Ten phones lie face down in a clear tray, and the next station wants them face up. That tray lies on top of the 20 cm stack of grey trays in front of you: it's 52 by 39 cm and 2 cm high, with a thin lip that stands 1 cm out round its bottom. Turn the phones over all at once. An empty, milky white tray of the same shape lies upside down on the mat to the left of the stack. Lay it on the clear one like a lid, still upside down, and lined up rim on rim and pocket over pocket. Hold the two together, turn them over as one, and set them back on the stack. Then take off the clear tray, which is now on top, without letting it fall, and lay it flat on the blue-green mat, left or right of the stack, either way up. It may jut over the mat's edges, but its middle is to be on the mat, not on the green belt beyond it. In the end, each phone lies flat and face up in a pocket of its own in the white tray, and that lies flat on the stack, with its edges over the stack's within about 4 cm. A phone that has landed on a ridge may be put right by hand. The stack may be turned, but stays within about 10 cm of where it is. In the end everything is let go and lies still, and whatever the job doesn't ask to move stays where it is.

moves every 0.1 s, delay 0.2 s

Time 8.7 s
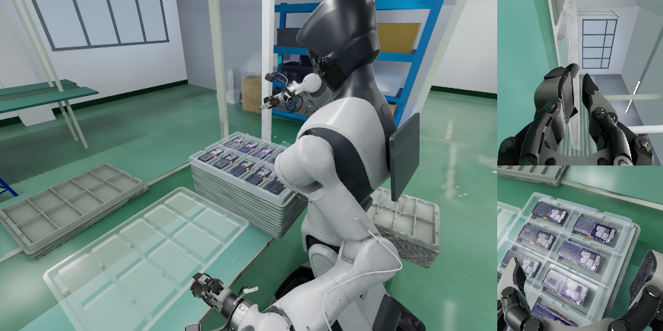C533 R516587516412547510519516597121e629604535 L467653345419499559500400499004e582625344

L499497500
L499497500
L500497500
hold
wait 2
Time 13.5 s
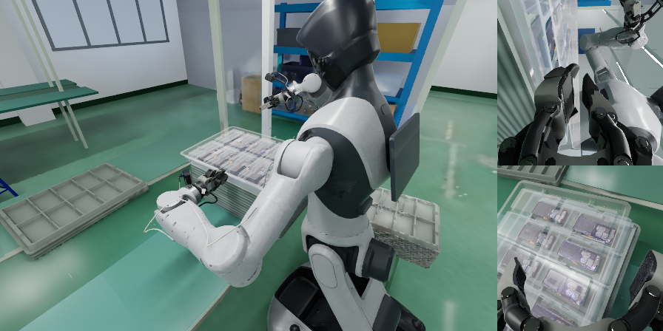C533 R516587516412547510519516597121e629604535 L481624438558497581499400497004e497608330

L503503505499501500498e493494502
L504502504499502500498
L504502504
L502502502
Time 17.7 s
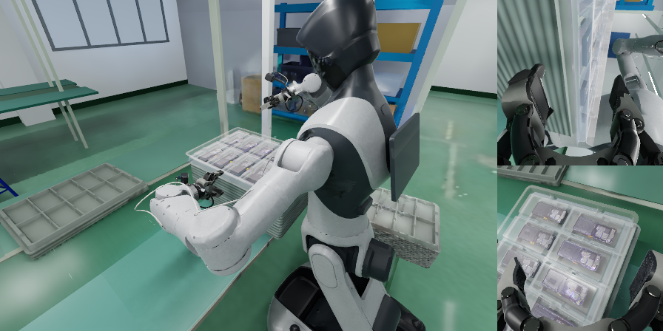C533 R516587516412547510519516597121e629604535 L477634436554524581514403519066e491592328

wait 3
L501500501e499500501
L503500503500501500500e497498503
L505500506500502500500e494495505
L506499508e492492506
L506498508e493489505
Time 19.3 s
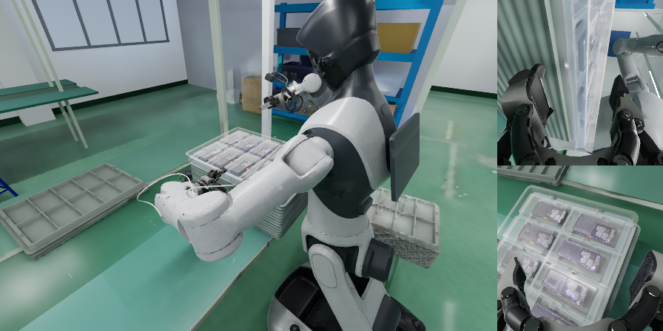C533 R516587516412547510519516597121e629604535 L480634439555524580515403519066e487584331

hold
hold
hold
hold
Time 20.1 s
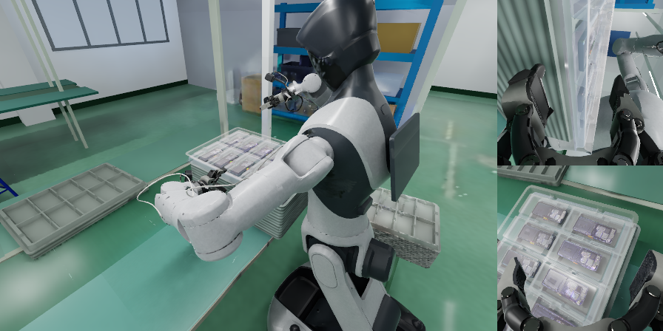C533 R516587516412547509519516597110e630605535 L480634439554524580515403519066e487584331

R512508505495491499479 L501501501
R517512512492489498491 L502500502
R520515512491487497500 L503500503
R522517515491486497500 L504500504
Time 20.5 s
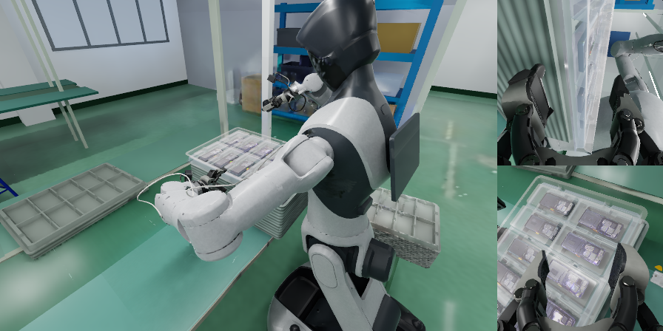C533 R520590516413549493504522597070e637607533 L480634440554524581514403519066e487584331

R523518514490485497500 L504500504
R523518515490485497500 L504500504
R523518514490485497500e514496497 L504500505
R522518513489486497500e510494499 L505500505
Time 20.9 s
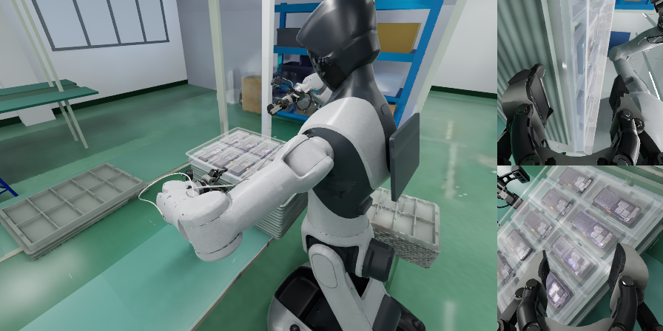C533 R529596520420549466483534592070e645608531 L481634441554524581514403519066e487585331

R522520514489487495500 L505499505
R521522512487488494500 L504499504
R518521509485489494500 L504499504
R515521507483492493500e498494503 L503500504
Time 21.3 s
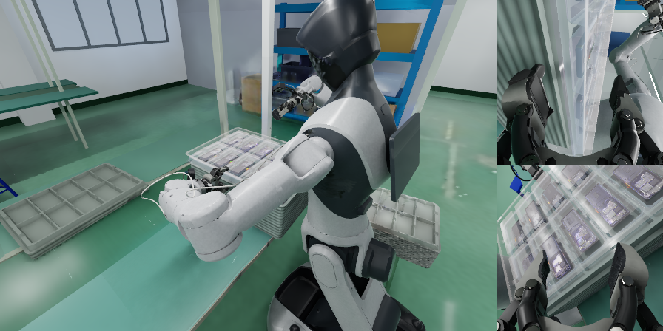C533 R539603524432546443467550580070e647607530 L483634443554524580514403519066e487585331

R513521506483494492500e502486505 L503500504
R512523507484499490500 L502499503
R508521505484501489500 L502499502
R505521501484503489500e504492501 L502499501
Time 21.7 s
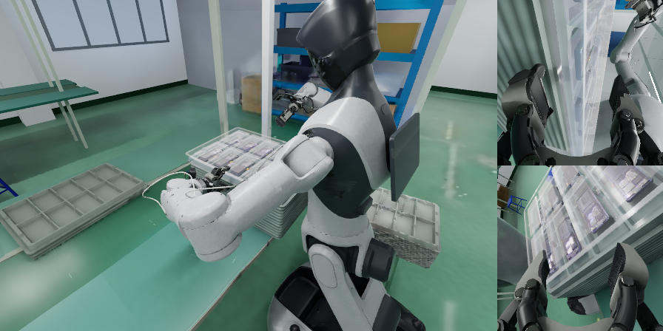C533 R544611526442537427467571562070e646605531 L483634444554524580514403519066e486586332

R504520501485505488500 L502499501
R502518500485507488500 L501500501500500500460
R501519500485507488500 L501500501500500500460
R501519499486507488500 L501497501499500501460
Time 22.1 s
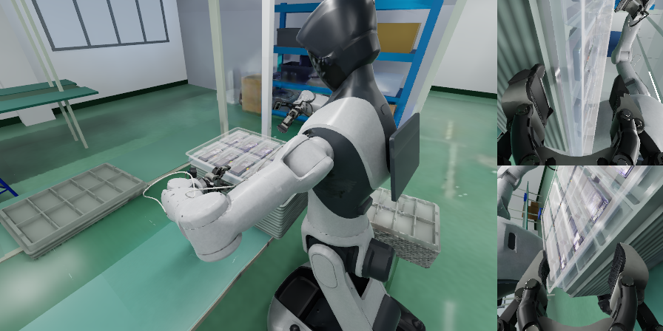C533 R546618526442529424483587546070e647604531 L484634444554524580514403519054e486586332

R501519498486507488500 L502493502499500501460
R499520496485507490500 L502486503497500503460
R497521494485507490500e504499499 L504482505496500504460
R493521491488505493500e500501500 L506485509497500503490
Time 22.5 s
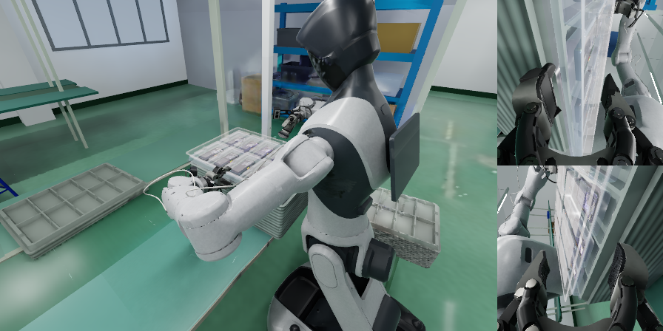C533 R545625526439523424501596527070e649605530 L484632445554527580516404522047e487585331

R492517490492503497500 L508491511
R491513490493502499500 L508494510500501501490
R495509492496500499500 L505496507
R496505494 L506496507
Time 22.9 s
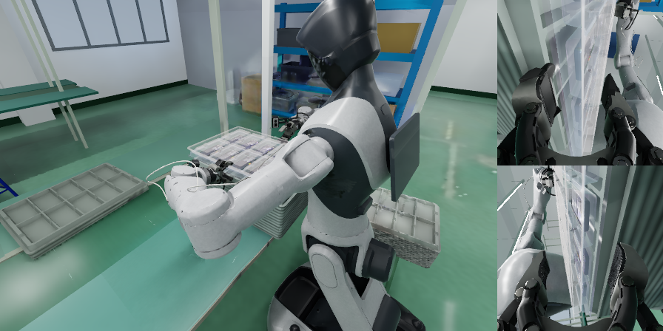C533 R542632523435516425509599514070e649606530 L487628448553531579518405525047e487583331

R496502495 L507497508500500501490
R496502495 L507497508
R497502495 L505496507
R498502496 L505497506
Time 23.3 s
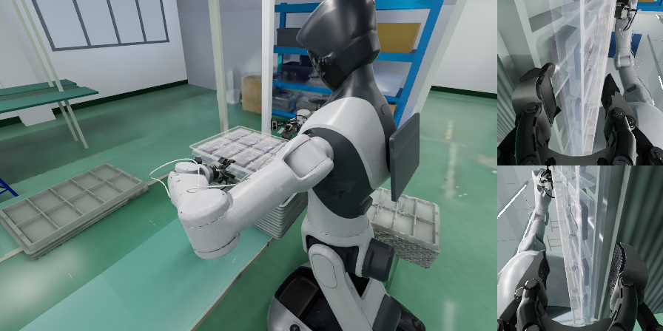C533 R541633521435516425509599513070e649607529 L489627451553532579519405526047e486584332

R499502496 L503497504
R499502497 L503497504500500500490
R500502498e501495502 L504497505
Re501494502 L505497506
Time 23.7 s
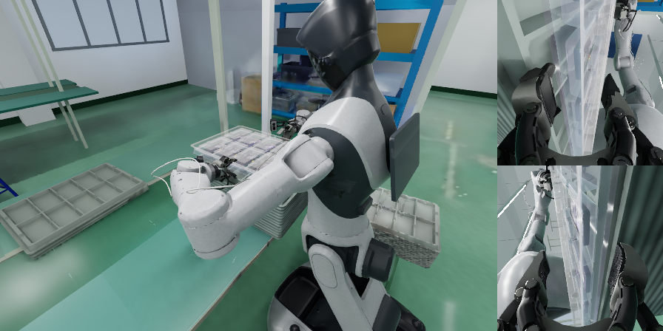C533 R541633520436516425509599513070e648607530 L490627452553533579519405526047e486585332

R500500500500501500460 L503498504
R500499500500501500460 L502498502
R500500499500500500460 L501498501
R499498499500499501460 L501497501500501500460
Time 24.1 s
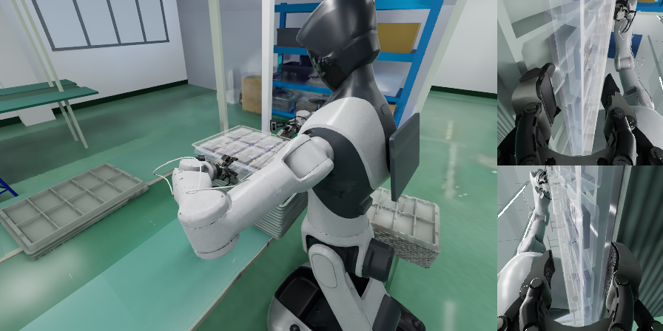C533 R541634520435516426510599512046e648606530 L491627453552533578520406527044e486585333

R499498499500499501460 L501497501500501500460
R499497499500500501460 L500497501501500500460
R499498499 L500498501
hold
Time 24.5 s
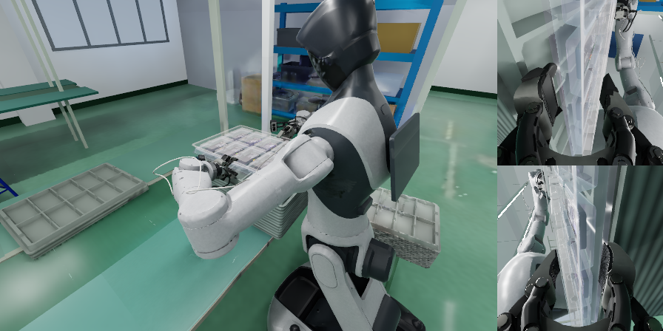C533 R541634520435516426510599512046e649606530 L491627453553533578520406527044e485586333

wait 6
R498489499502501502490 L497491503503502502490
R497480499505502504490 L492483505505503504490
R494461499509504508490 L485468508510505508490
R492450499513506511490 L481458510513506511490
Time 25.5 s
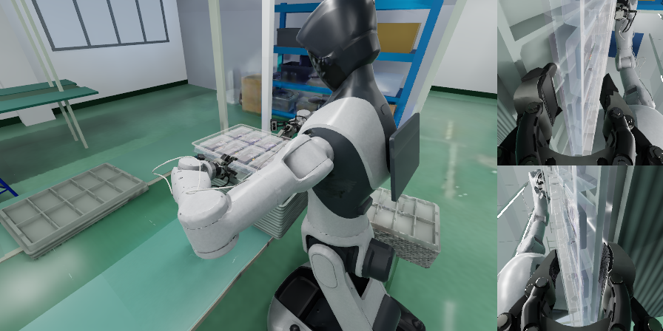C533 R540631520433516427508599515046e651604530 L489624454553532578523405523044e485586334

R493443500515506513490 L482452512515506512490
R494443500515505513490 L484452511515506512490
R496444501515503513490 L490451508516504513490
R497444501516501514490 L496449506516502514490
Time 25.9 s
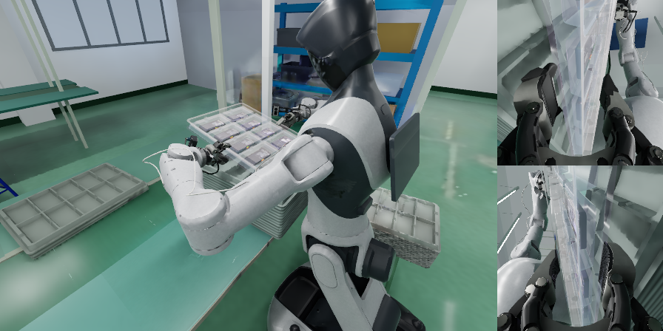C533 R537610521425518436494594533046e656597529 L481607458555526579539408503044e483587336

R500448501515500515490 L503451502515500515490
R503451500515499515490 L507452499515499515490
R505456499514498515490 L512457497514499515490
R507460498514498516490 L514460495514499516490
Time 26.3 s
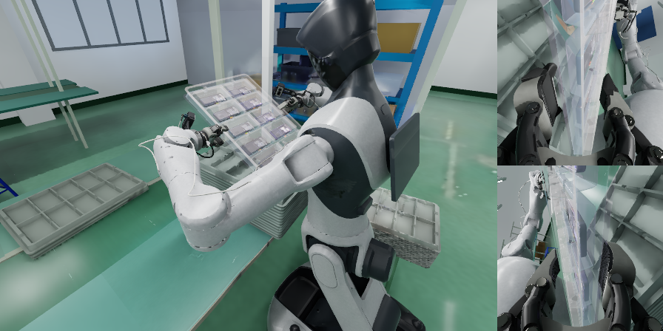C533 R537590521421515440477582552046e659593529 L481589459551519584557419484044e484584335

R509465494514499516490 L514465493513500516490
R511468491514500515490 L513469492513501515490
R512473489514501515490 L513475492514502515490
R513476487515502515490 L512479492514502515490
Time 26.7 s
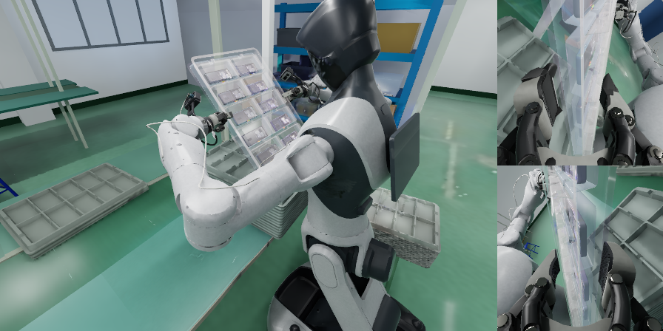C533 R540575520419509442459563566046e662588527 L485574457546513588573438470044e488576330

R514482485514502514490 L512484491513502514490
R514485485514502513490 L512488491513503514490
R514490485514502513490 L512492491513502514490
R513493486514501514490 L513494490513502514490
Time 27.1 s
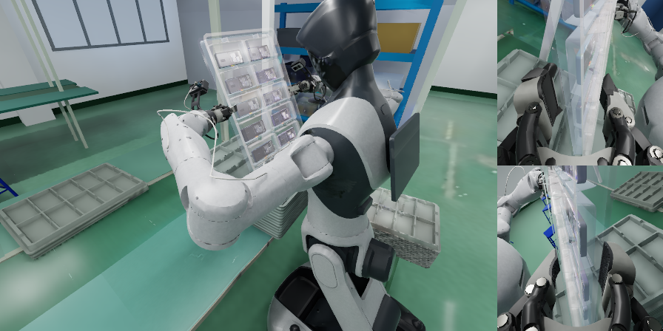C533 R545566515416503445450538578046e670582521 L489566453547505588583463458044e492570326

R510497489513500514490 L512497492513501514490
R508499492513500514490e509490489 L510498494513501514490
R502501496513500514490e502499497 L505499498513501514490
R497502500513500514490 L500500502513501514490
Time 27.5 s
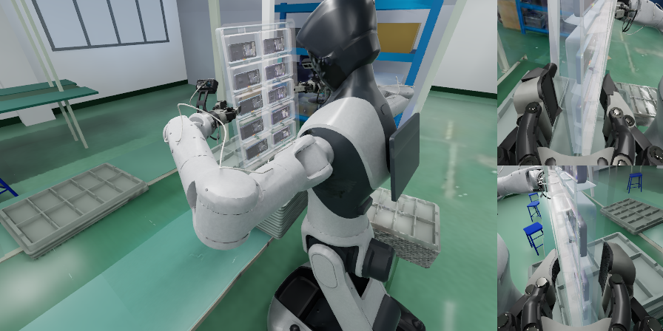C533 R549564511416496446446509584046e675577517 L492564450547498588588491453044e495567324

R490504506513500514490 L492501507514500514490
R485504510512499515490 L488502511514500514490
R481504513512499515490 L484504514515501514490
R479505514512499515490 L482506515515501514490
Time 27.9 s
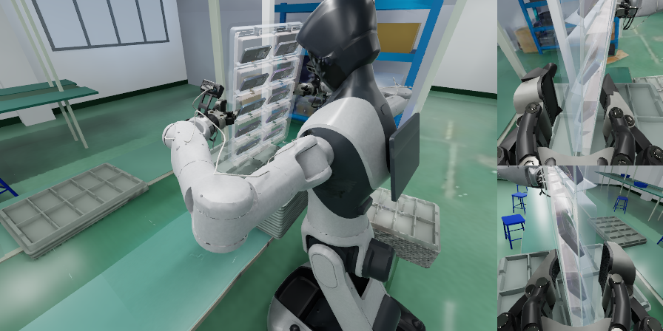C533 R546566513417490445447481583046e672580519 L489566452549492587586519453044e492571326

R479506514512499515490 L483509515515500513490
R480508514513498515490 L484512514515499513490
R481511513513498514490 L485517513514500513490
R481514513513497513490 L485519512514500513490
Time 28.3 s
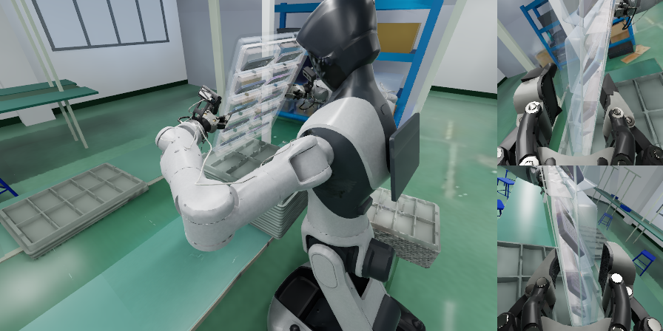C533 R539569519421485441453453575046e662589527 L482569457551485585579546460044e485580333

R480519513514496512490 L484523512512501514490
R478522512515496511490 L483526512511502515490
R478524511514497510490 L482527511509501515490
R480524510512497509490 L483527510507501515490
